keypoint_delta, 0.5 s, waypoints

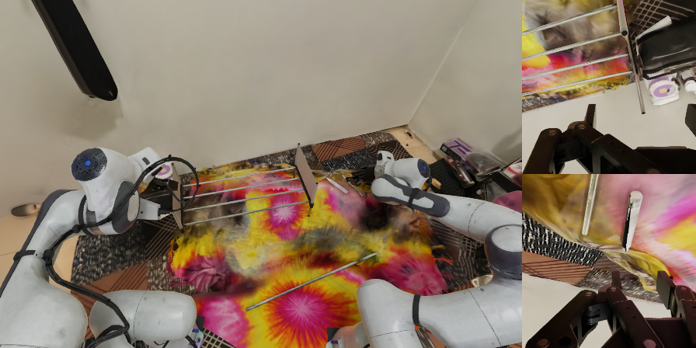R 422 934 748, -41 76 50, -73 6 -68, 40. L -322 674 495, 3 88 48, -100 -1 7, 88. Camera 1064, 0 77 63, 100 0 0

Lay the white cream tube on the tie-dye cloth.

R502496500495500495502499501 L500500500496500500505500500
